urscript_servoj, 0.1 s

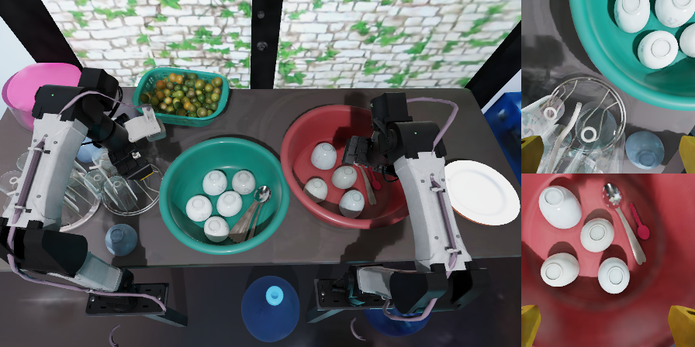R joints 3 74 86 -79 10 19, 269 -324 263, 40 -15 -91, -32 -95 2, 85. L joints -7 90 104 -91 11 55, 294 243 266, 20 -22 -95, -88 -47 -8, 92. Camera -130 -28 891, 50 -3 -86, -3 -100 2
servoj([0.0482, 1.2905, 1.5035, -1.3821, 0.1708, 0.3324]) # right
rq_move(25) # right
servoj([-0.1200, 1.5768, 1.8173, -1.5809, 0.1952, 0.9575]) # left
rq_move(6) # left

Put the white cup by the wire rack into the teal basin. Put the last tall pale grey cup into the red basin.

servoj([0.0423, 1.2834, 1.5349, -1.3966, 0.1536, 0.3304]) # right
rq_move(23) # right
servoj([0.0926, 1.6007, 1.8873, -1.5933, 0.2302, 0.9763]) # left
rq_move(3) # left
